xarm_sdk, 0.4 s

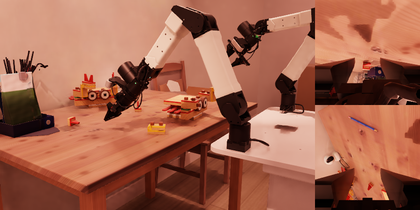R 307 -324 217, 70 9 -71, -71 26 -66, 46. L 497 327 51, 67 17 -72, -33 94 -9, 53. Camera -296 1139 334, 56 -80 -21, -82 -58 0
right.set_servo_cartesian([306.6, -324.4, 216.6, -137.3, 14.4, -97.5])
right.set_gripper_position(441)
left.set_servo_cartesian([496.5, 327.3, 50.5, -173.3, 43.2, -156.0])
left.set_gripper_position(512)

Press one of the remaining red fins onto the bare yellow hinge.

right.set_servo_cartesian([306.5, -324.2, 216.5, -137.4, 14.4, -97.5])
right.set_gripper_position(442)
left.set_servo_cartesian([561.4, 344.7, 48.6, -175.4, 52.9, -160.7])
left.set_gripper_position(517)
